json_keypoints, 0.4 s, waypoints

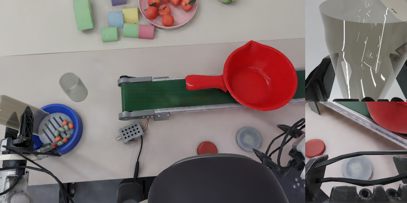R 169 -243 93, 66 56 -50, 64 -77 0, 85. L 266 358 131, 100 -3 4, 4 77 -63, 64. Camera 75 50 730, 32 -2 -95, -6 -100 0
{"right": {"points": [89.4, -310.2, 153.7, 135.0, -203.3, 93.4, 202.2, -283.5, 92.9]}, "left": {"points": [146.3, 361.0, 126.9, 268.1, 390.4, 104.9, 264.4, 325.4, 158.0]}}

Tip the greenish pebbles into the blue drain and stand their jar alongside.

{"right": {"points": [88.5, -311.2, 154.1, 134.0, -204.0, 94.1, 201.4, -284.5, 93.3]}, "left": {"points": [141.9, 355.3, 128.4, 263.6, 362.4, 127.7, 258.4, 326.0, 149.3]}}
